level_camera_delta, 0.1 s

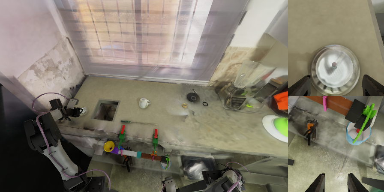R 135 931 68, -17 73 66, 96 -3 27, 23. L -512 813 541, 16 72 68, 97 -1 -22, 52. Camera 875, 0 77 64, 100 0 0

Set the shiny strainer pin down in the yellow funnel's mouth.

R500500500500500500501 L501513515501498501501
